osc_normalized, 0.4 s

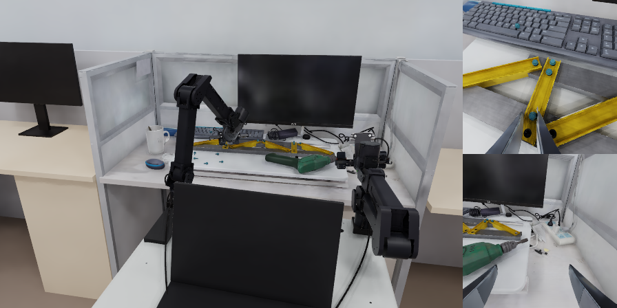R 243 -293 111, 99 2 -11, 3 -99 11, 88. L 436 242 38, 68 35 -64, 44 -90 -1, 17. Camera -964 -97 593, 90 20 -39, 22 -98 1

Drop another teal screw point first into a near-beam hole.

[0.000, 0.000, 0.000, 0.000, 0.000, 0.000, -1.00, -0.117, 0.208, 0.076, -0.097, 0.309, -0.045, 0.49]
